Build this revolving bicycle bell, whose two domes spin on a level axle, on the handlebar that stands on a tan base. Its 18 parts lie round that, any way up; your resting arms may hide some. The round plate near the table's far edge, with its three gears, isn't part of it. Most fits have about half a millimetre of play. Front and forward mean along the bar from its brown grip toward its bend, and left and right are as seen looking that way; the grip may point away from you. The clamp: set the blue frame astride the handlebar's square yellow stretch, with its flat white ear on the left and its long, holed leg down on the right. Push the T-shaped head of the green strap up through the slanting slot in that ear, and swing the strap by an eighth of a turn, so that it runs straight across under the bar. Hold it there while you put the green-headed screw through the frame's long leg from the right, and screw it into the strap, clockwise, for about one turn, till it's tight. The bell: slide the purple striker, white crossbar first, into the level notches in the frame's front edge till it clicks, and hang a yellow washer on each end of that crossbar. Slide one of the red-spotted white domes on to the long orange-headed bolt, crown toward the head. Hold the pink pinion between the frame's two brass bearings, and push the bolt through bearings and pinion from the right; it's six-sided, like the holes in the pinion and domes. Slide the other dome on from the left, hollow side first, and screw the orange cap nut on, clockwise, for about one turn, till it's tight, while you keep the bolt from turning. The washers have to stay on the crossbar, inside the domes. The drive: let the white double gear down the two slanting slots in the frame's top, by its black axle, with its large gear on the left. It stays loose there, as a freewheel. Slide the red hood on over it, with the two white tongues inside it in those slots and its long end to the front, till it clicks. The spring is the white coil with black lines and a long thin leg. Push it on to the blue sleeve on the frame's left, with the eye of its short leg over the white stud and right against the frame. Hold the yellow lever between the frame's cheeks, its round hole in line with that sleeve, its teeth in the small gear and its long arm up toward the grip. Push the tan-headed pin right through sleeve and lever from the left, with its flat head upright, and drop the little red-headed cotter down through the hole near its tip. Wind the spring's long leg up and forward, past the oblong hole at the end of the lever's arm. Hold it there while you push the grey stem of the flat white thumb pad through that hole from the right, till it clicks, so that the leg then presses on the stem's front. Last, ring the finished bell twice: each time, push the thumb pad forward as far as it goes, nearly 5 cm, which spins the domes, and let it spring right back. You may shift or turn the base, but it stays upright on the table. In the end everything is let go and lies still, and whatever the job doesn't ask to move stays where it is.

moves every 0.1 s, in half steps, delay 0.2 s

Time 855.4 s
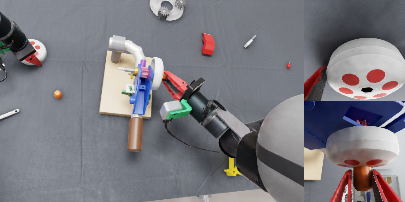C566 R539629316435519574501404526020 L447672345520596517438500578084

L499460510
L498460506
L498462506
L495472508
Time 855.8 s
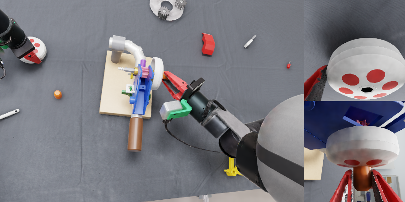C566 R539629316435519574501404526020 L448667345521596517437500578084

L497484508
L498490506
L500490506
L500490506
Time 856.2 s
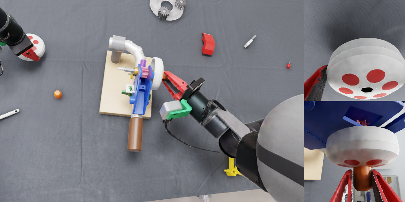C566 R539629316435519574501404526020 L447665346521596517437500578084

L498490506
L500492504
L500496502
hold
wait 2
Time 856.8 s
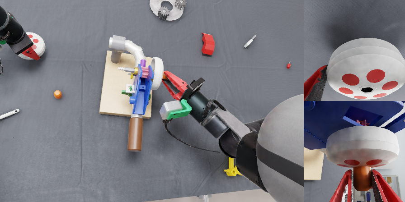C566 R539629316435519574501404526020 L447664346520596517438499578084

L502500498498498500490
L515502493496498494490
L533502484495500486490
L552504474494498475490
L565508465490496469490
L571506457487494465490
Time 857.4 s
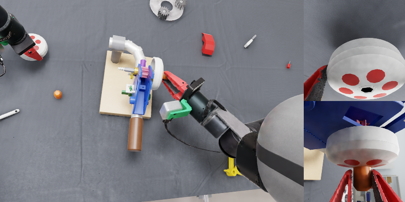C566 R539629316435519574501404526020 L453663344528595515437507577084

L582502452485494461490
L588492450483492457490
L588484448481488452490
L588476446480486450490
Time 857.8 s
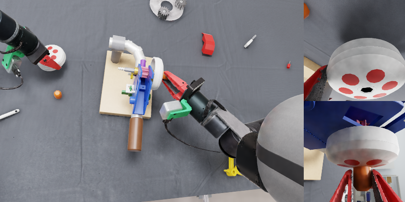C566 R539629316435519574501404526020 L468662335552585507438531572084

L584468446478486450490
L578462450476484450490
L572454455474482450490
L563450459472480450490
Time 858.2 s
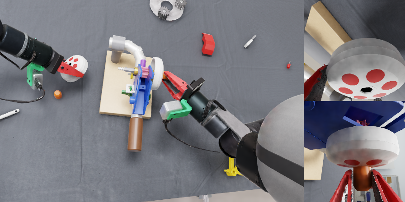C566 R539629316435519574501404526020 L486654326577563503448561559084

L555446464469480452490
L544448471467480455490
L536448479469480458490
L529452482469478460490
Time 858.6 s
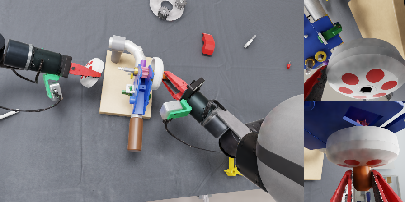C566 R539629316435519574501404526020 L498642319594535505466586538084

L521458486469480464490
L513464489470482468490
L508470495474484472490
L504476496478488476490
